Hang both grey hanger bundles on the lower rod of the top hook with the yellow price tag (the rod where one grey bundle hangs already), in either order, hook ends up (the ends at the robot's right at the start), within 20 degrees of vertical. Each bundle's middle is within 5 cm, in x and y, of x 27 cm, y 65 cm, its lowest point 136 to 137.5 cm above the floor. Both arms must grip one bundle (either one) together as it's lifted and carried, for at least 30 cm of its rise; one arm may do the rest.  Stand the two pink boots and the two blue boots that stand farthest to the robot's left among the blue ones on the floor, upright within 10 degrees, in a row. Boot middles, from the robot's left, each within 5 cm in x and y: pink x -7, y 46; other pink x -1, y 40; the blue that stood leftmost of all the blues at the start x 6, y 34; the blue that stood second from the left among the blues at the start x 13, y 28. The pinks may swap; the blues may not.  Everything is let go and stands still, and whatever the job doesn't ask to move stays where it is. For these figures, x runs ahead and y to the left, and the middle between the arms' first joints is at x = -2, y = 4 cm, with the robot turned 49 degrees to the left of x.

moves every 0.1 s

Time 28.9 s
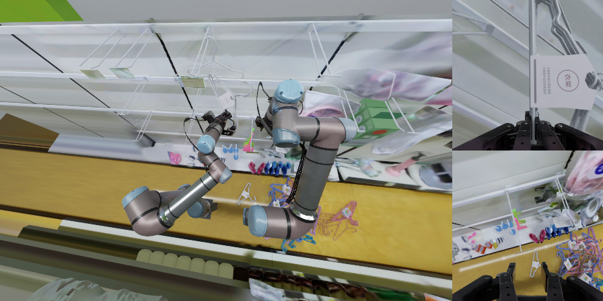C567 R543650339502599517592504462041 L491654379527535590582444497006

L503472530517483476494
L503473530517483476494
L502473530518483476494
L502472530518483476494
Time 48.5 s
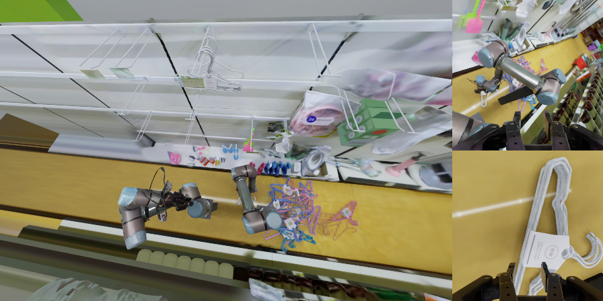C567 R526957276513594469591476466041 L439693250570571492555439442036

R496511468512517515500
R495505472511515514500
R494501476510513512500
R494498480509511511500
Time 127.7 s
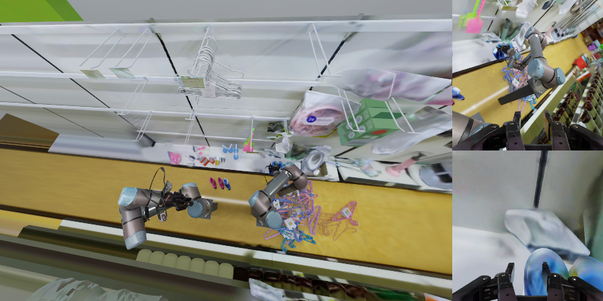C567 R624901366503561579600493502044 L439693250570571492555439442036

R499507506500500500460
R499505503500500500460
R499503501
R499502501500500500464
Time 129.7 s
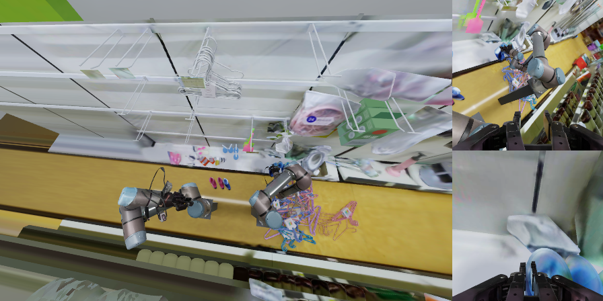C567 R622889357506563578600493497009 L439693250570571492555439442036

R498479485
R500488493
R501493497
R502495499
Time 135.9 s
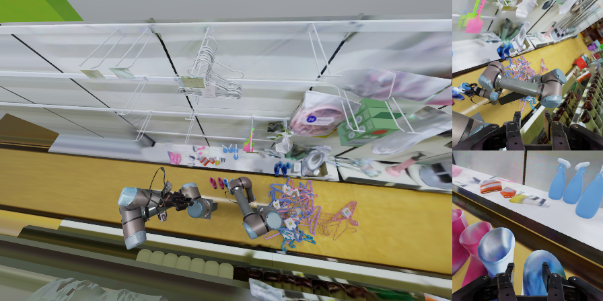C567 R490931310466560573588492547044 L439693250570571492555439442036

R501434497496500498500
R500444500494500497500
R500459500494500497500
R500475500496500498500
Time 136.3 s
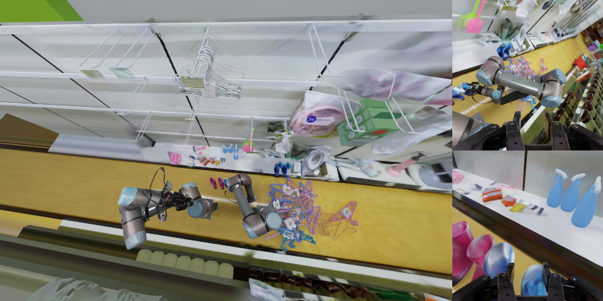C567 R490917309466561571588492548044 L439693250570571492555439442036

R500487500
R500494500
R500497500
hold
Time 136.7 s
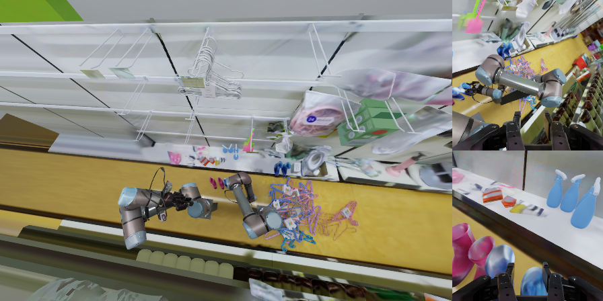C567 R490914309467563571587493548044 L439693250570571492555439442036

hold
hold
hold
hold
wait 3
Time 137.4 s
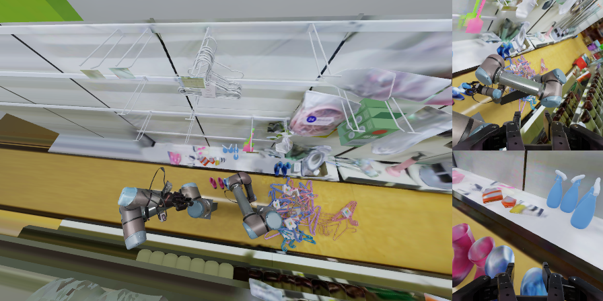C567 R490914310467563571587492548044 L439693250570571492555439442036

hold
hold
hold
hold
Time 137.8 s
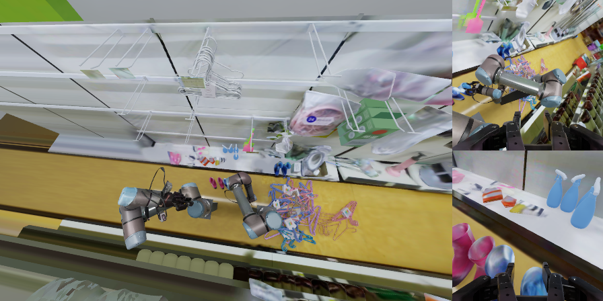C567 R490915309467563570587493548044 L439693250570571492555439442036

hold
hold
hold
hold
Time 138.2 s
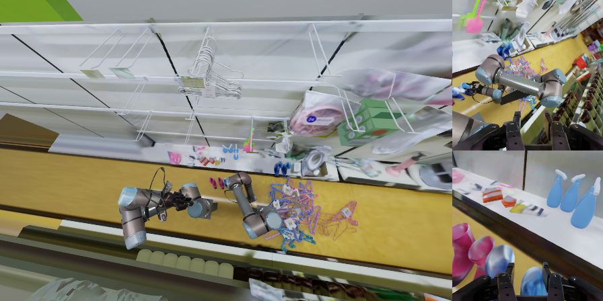C567 R490915309467563570587493548044 L439693250570571492555439442036

done
